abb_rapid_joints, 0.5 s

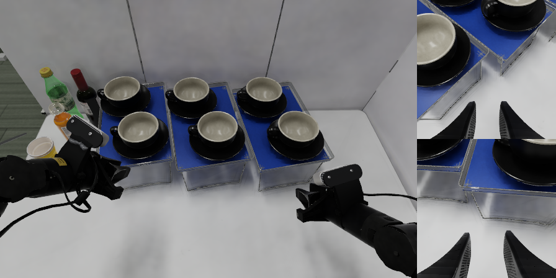R joints 18 58 -28 15 17 -14, 268 -207 198, 71 32 -63, 34 -94 -9, 29. L joints -8 62 -53 -26 48 40, 282 191 271, 53 -41 -74, -60 -80 1, 21. Camera 1 8 732, 61 0 -79, 0 -100 0
T_ROB_R: MoveAbsJ [18.4,57.7,-28.0,15.2,16.7,-14.5], vmax, fine, tool0;
T_ROB_R: g_MoveTo 29.0;
T_ROB_L: MoveAbsJ [-8.5,62.3,-53.1,-26.0,47.9,39.6], vmax, fine, tool0;
T_ROB_L: g_MoveTo 20.9;

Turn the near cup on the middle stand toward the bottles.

T_ROB_R: MoveAbsJ [11.2,49.6,-39.1,5.1,41.9,-8.5], vmax, fine, tool0;
T_ROB_R: g_MoveTo 29.2;
T_ROB_L: MoveAbsJ [-6.0,54.5,-48.2,-17.8,47.5,26.3], vmax, fine, tool0;
T_ROB_L: g_MoveTo 22.0;
